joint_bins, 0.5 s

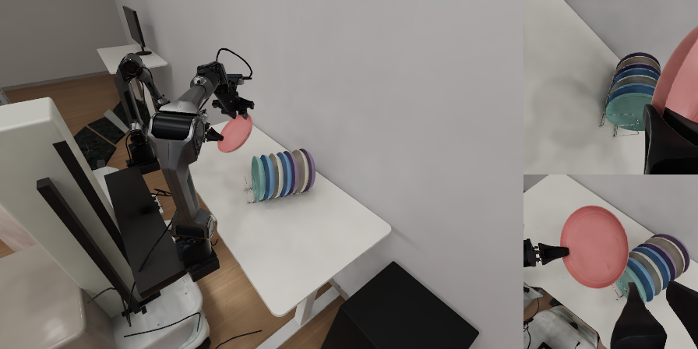R joints 47 84 -84 -15 58 11, 304 -48 409, 51 29 -81, 60 -79 10, 37. L joints -17 92 -14 21 -53 -68, 305 149 216, 75 -54 -39, 2 -56 82, 5. Camera -91 -764 805, 44 64 -64, 83 -56 0

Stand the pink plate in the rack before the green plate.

130 138 114 125 134 129 91 123 123 128 127 123 134 0
